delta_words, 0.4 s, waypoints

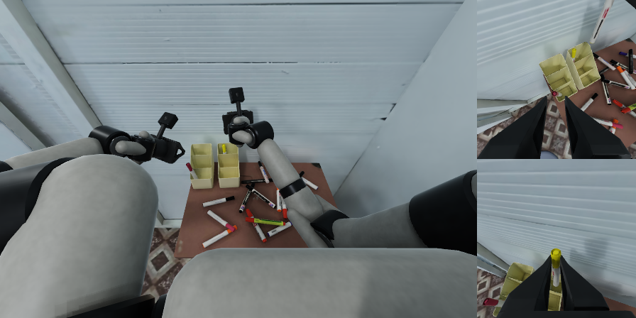R -25 376 582, -28 34 90, 96 2 29, 14. L -208 429 457, 30 71 64, 90 0 -43, 29. Base. Camera 654, 0 72 70, 100 0 0

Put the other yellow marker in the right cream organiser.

R left 7 down 10 tipaway 1 cw 3 tipleft 4 close 14 L right 0 tipaway 0 open 1 B500500500
